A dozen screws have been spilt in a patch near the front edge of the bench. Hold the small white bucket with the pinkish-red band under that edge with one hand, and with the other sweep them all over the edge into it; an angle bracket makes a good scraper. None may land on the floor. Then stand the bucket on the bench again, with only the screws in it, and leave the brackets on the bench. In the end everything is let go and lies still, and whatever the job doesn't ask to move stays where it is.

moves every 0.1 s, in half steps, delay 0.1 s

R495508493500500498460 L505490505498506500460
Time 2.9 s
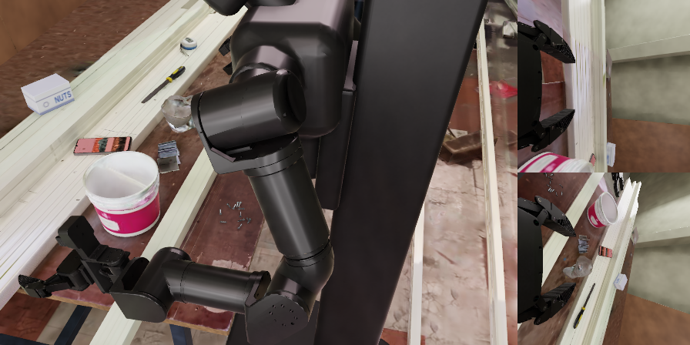C541 R473669565420559488484499599106e576646509 L381702415411526537538500592105e517660367

R490516486502498498460 L513482510494512499460
R477538466505496495460 L527460521488528498460e489474421
R470558450505496493460e523480498 L540444531484542497460e482464400
R457572428506492491460e528476505 L548432540478554500475
R456586420508490487460 L555434546476558498485
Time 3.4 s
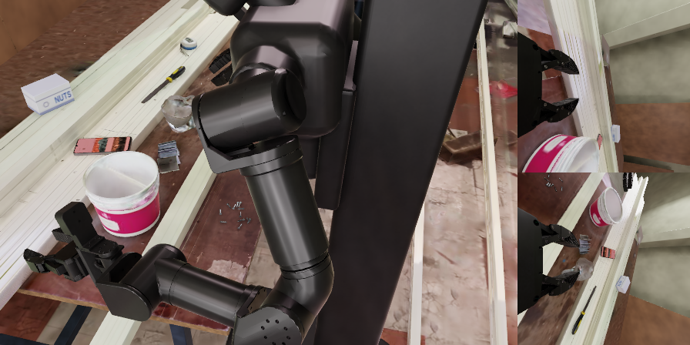C541 R468677560423563490483495598054e577645508 L388693421422532554559507581056e514655354

R451588413508490489466 L556440542476558498494
R450588411506490489480e495498528 L554444543476558500500
R449588413506490489490e487502540 L552456543476558500500
R453592413506490487500 L552462543476560500500
R456580422506492489500 L556476544476560498500
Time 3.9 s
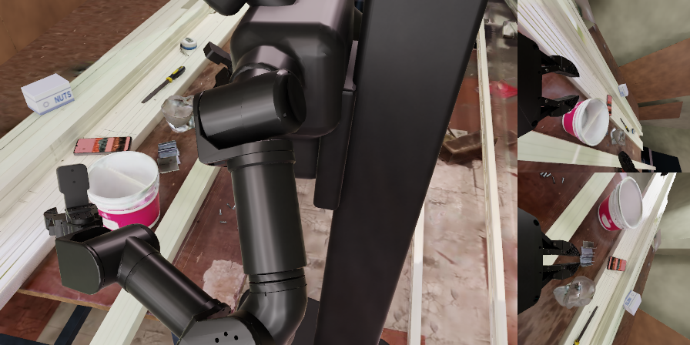C541 R456699542430571492476488596014e577644513 L403681432459548578591518537046e499643336

R459566430506492491500 L551482545476558498500
R471546453503494494500 L551494545476558498500
R481530469501496496500e481508519 L550502543476560500500
R492514489e491500519 L552514543476560498500
R497504493 L551520545476560498500
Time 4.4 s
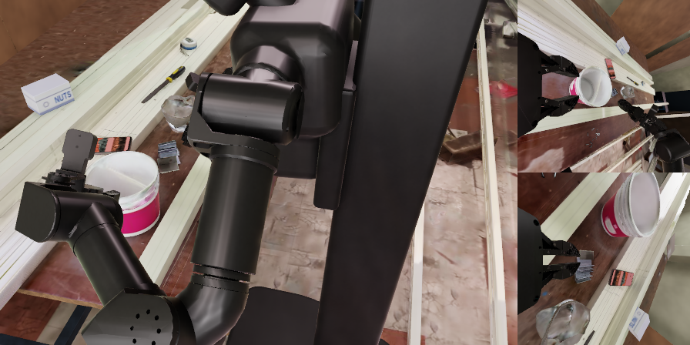C541 R449712530435576491472486595014e571649517 L418680443504566575597517480046e476636335

L546526544480554499500
L540528539484548499500
L528522527488532500500
L517516517492520499500
L507508507496508499500
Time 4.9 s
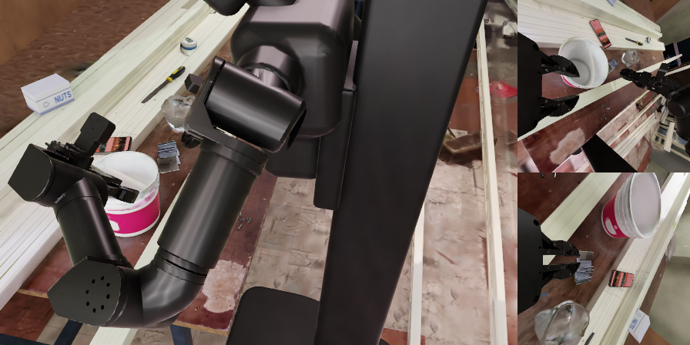C541 R449712529435576491471486595014e570649518 L428686451532576557581509442046e461639346

L502504502
hold
hold
R490506498 L503508509
R480514497 L505514517
R460530496 L515530533
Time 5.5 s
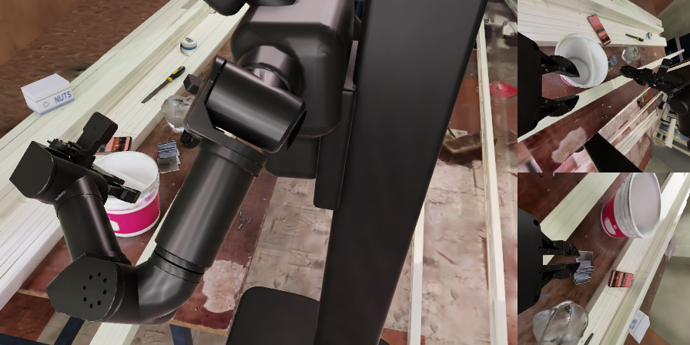C541 R448713529435576491471486595014e569649518 L429687453533576556580509441046e460639349

R446544493 L519542544
R449542492 L525546543
R457536491 L525546534
R466532495 L523546530
R472530495 L523544530
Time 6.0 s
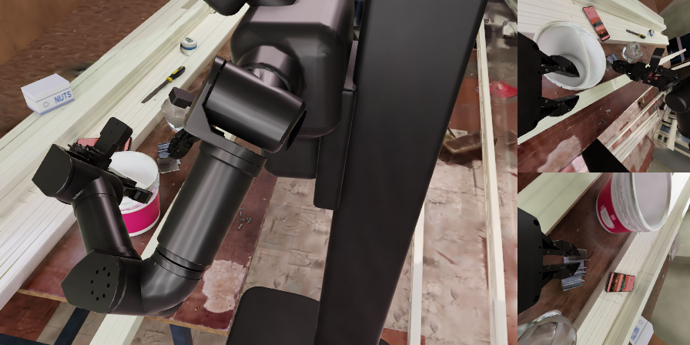C541 R437722528435576491471486595014e559655519 L433697462532576556580509441046e461644355

R480524497 L520536526
R483520495 L515528519
R490512498500502500486e490500509 L509514510500502500460
R496506499500502500486e496498510 L504506503500502500460
R502502500500500500492 L502502500500500500464
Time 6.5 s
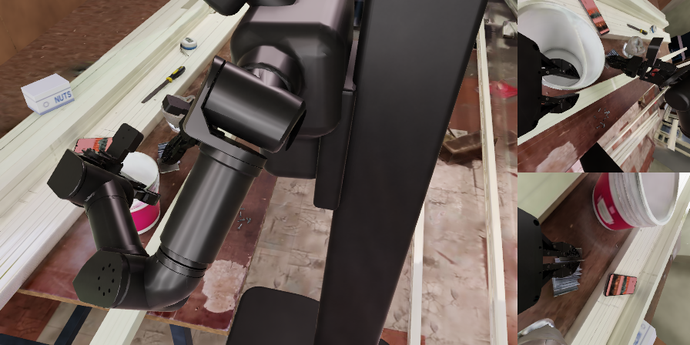C541 R433727527435576492472486595005e554657519 L436703466533576556580509440027e462647359

L502500502500500500483
L502500500500500500493
L502500500500500500493
L502500500500500500493
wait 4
R502488500 L500486502
R503472496 L500472502
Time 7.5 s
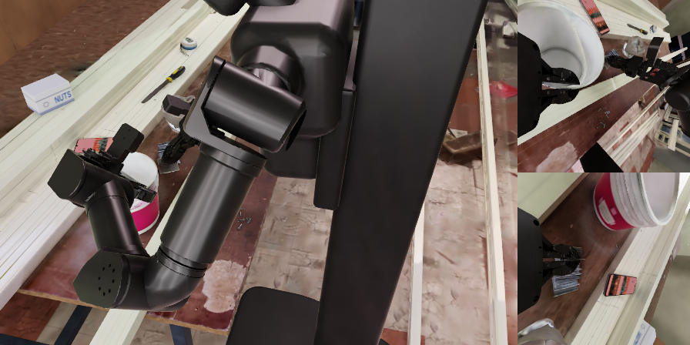C541 R433727527435576492472486595002e554656520 L436703466533576555580509440008e462647358

R502440490 L500442498
R500418488502496502499 L499418496
R513426484503486505499 L513424484
R526446480503478505499 L527442472
R559474471504464503499 L556472444
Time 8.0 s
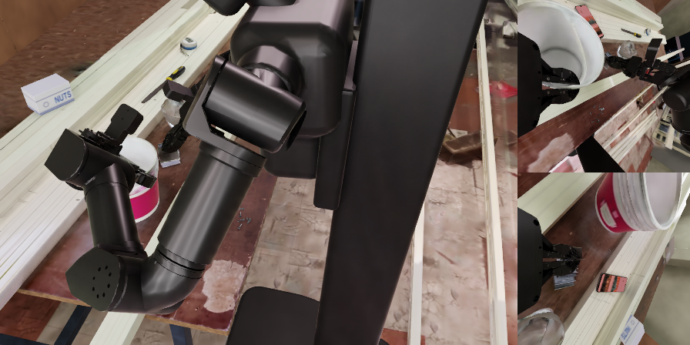C541 R436713524435575489467486593002e559653524 L439689464533576556580509440008e462644354

R579486462505450505499 L578486430
R604500460507440505499 L593496416
R612504458507436505499 L597496413
R618508458508436503499 L602498411
R616508458508434503499 L604498412
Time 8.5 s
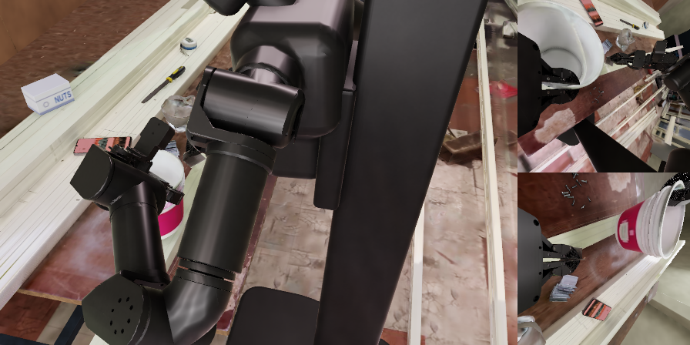C541 R457710513443572462428478566002e574635536 L459687445532576556580510441008e473632333

R605506462508440503499 L606500412
R595506467508446503499 L608504412
R567502476506462503499 L613508413
R543502487504476501499 L618510412497504495493
R519500493500488500499 L623512415497504493493
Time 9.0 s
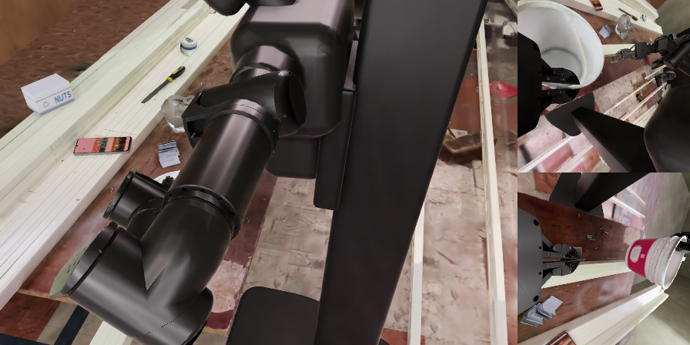C541 R479711505461573444408472527002e577621546 L484687425531576557580512441008e474593318

R505500497 L623512417497502495493
L624512423497500495493
R498498498 L626512425497500493493
R501498496 L626512425497500493493
R501498496 L624516423497500493493
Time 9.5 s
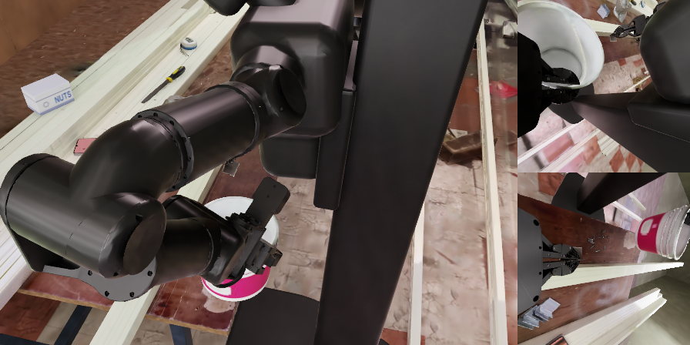C541 R480711505463573443407473524002e577620547 L512690407531576557579512440007e466576323

R501498496 L613514429497500495493
R501498496 L601512437
R501498496 L572506457
L549504472
L520502489
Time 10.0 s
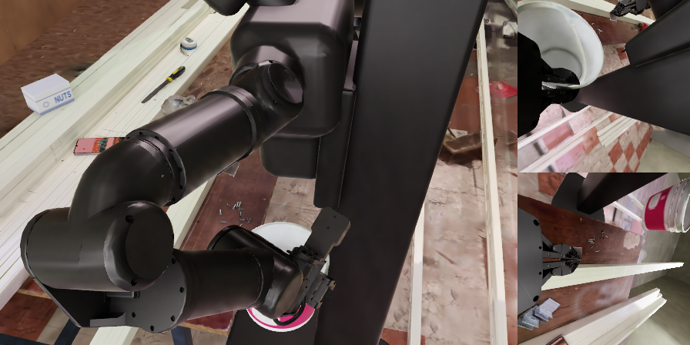C541 R480711505463573443407473524002e577620547 L534693392533576555580509440007e468581321

L509502495
hold
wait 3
R492500485 L502514502
R486502471502500502499 L502528502
R468506434 L500566500
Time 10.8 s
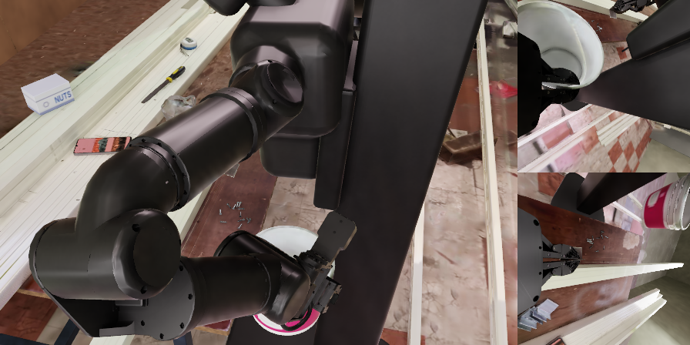C541 R480711503464574443407472524002e576622546 L536695391533576556580509440007e471585319

R457508404501500506499 L500598500
R447504380498498510499 L494626499
R445506376499500508499 L492636499
R451512401497500506499 L492642499
R464518425495498505499 L492642499
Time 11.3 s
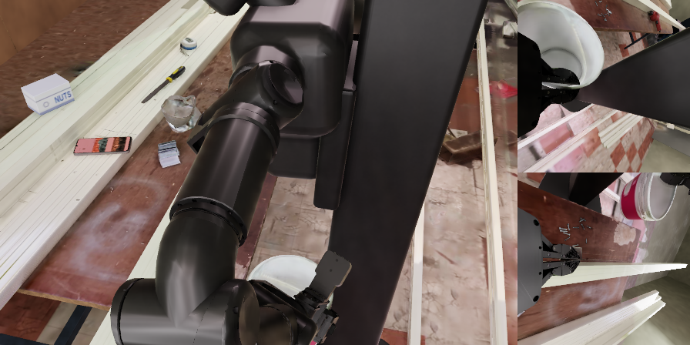C541 R470714479461573444408468523002e571635540 L538722392534576556580508440007e488603316

R477544470 L492634499
R484558489e480534474 L490624498
R491548503e487522480 L484590512
R494530501 L478562523
R496518501 L466530557
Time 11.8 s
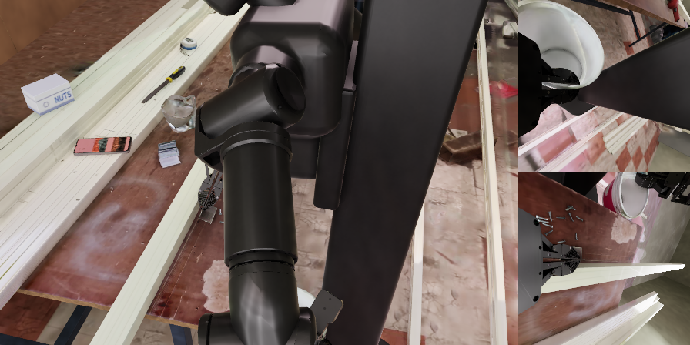C541 R466724473460572443408467522002e566643534 L537750393533576555580509440007e505625322

R498516502 L458512584
R498510502 L452498620
R500510502 L454498634
R501508504 L472494645
R501508504 L487494644
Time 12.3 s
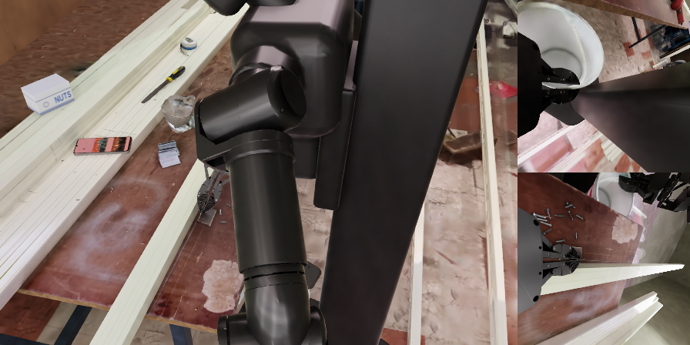C541 R465725472460571442409466522002e565644534 L529753417534577554579508440007e509636330

R501508506 L507492643
R501508506 L513492644
R501508506 L515492632
R501508506 L515494620
R501508506 L509498581
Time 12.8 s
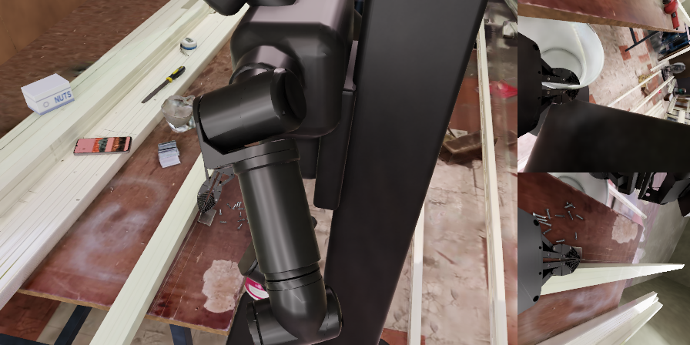C541 R465725472460571442409466522002e565644534 L531752451533577555580509440007e517650347

R501508506 L506498552
R501508506 L501502518
R501508506 L501500508
R501508506
R501508506
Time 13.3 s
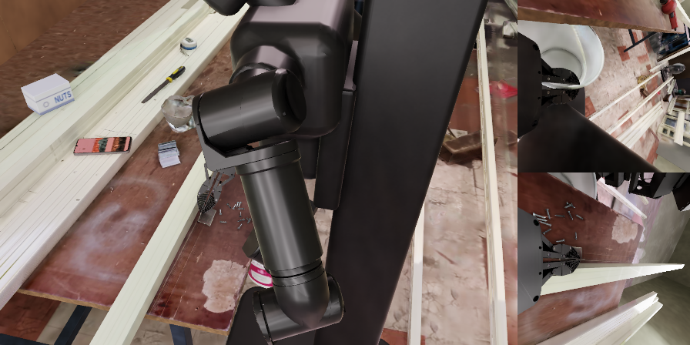C541 R465725472460571442409466522002e566644534 L532751461533576556580509440007e519654354

R501508506
R501508506
R501508506
R501508506
R501508506
R501508506
R501508506
R501508506
R501508506
R503504505
R508498503
R529500499503502496499
R546500491
R557502487499500496499
R561502488
R561502488
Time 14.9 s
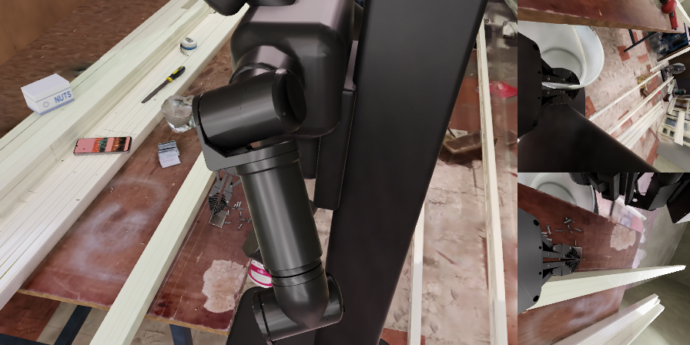C541 R474725470461572443408468523002e571640534 L532752461533576555580509440007e519655354

R563502486501500496499
R563502486
R561502488499500496499
R561502488
R561502488499500496499
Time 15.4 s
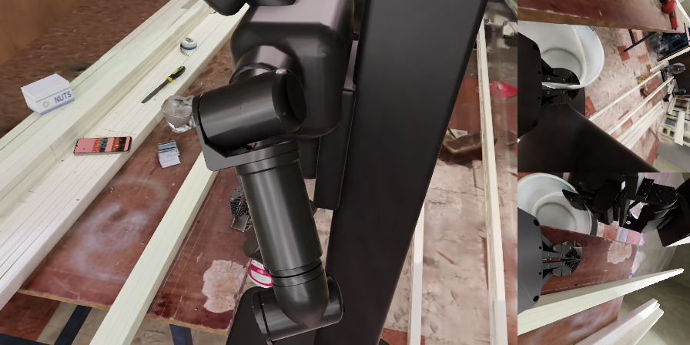C541 R488725466462573443407470523002e578632534 L532752461533576555580509440007e519655354

R559500487
R555500489
R529488497
R504472501
R469472515e502498500
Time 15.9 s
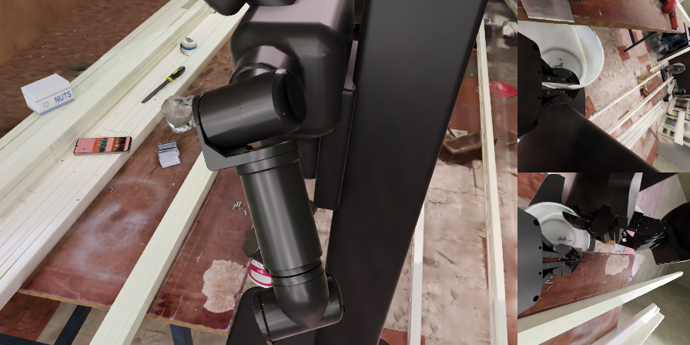C541 R500724464464573442407472523002e582626535 L532752461533576555580509440007e519655354

R453480527e494510501
R417486549503502507499
R392488564502502511499
R383492572504500511499
R387496573504500511499
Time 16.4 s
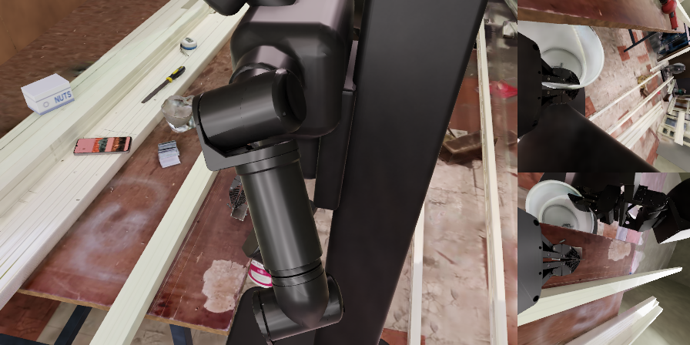C541 R484721473462573443407470523002e578630537 L532752461533576555580509440007e519655354

R412500555503500509499
R436508542503500507499
R466520521
R485528508
R513520496
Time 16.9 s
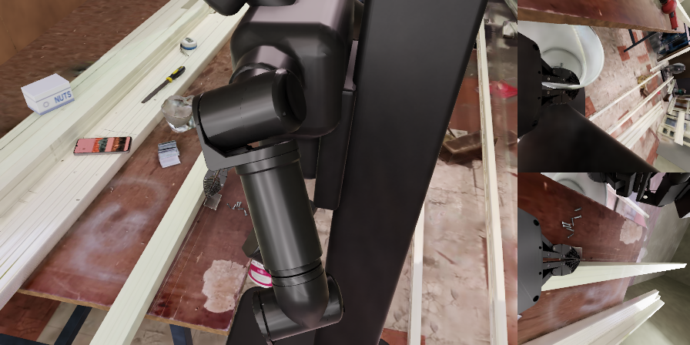C541 R468723484459572444409465522002e569637540 L532752461533576555580509440007e519655354

R530508491498500498499
R549504486
R555502487501500496499
R563502486
R563502488499500496499
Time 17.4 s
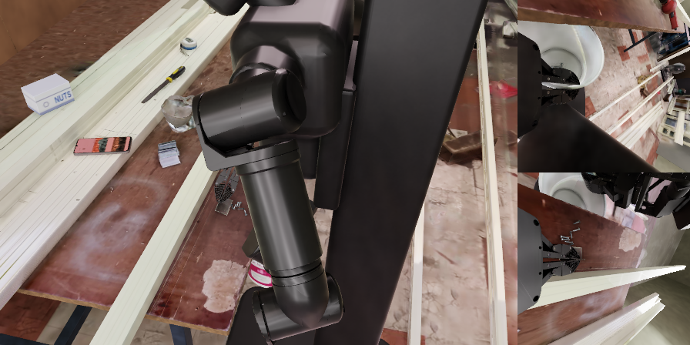C541 R477725481460572444409466523002e573634539 L532752461533576555580509440007e519655354

R563502488
R561502488499500496499e532472491
R563502486499500494499e530472489
R561502488499502494499
R559502487
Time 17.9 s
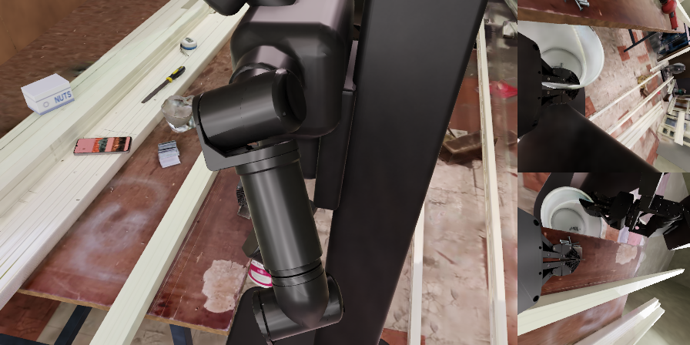C541 R492725478462573443407470523002e580626538 L532752461533576555580509440007e519655354

R559502485499500496499
R542494491
R525488496
R489476504
R470470511
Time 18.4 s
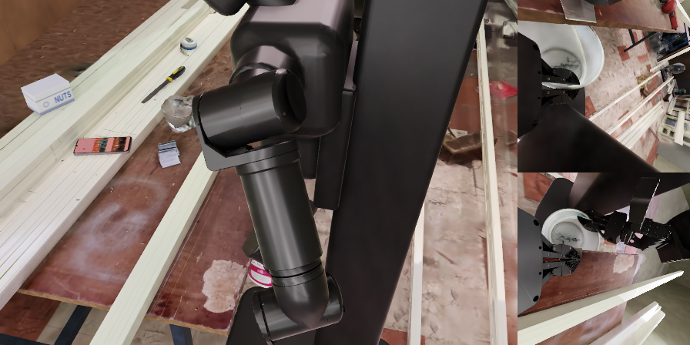C541 R502724475464573442407473523002e583621538 L532752461533576555580509440007e519655354

R433476526
R409486536
R405482560
R419476576
R450470593
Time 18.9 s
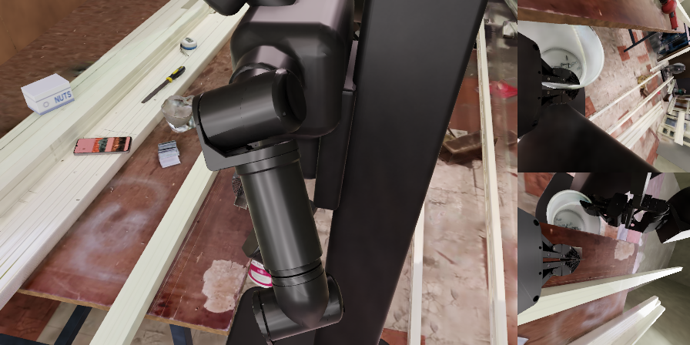C541 R487719483464573442407473524002e579624542 L532752461533576555580509440007e519655354

R473464601
R493474580
R497484554e505484507
R500492522e505496497
R498498510
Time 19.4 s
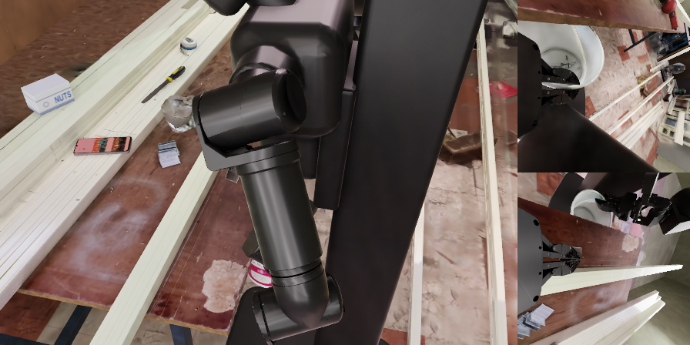C541 R482713501464573442407472523002e576620548 L532752461533576555580509440007e519654354

hold
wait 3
R489498506500506498499 L498500486
R478496511499512496499 L497500471
R450488520495528495499 L491504430
R428484531491540494499 L486504400
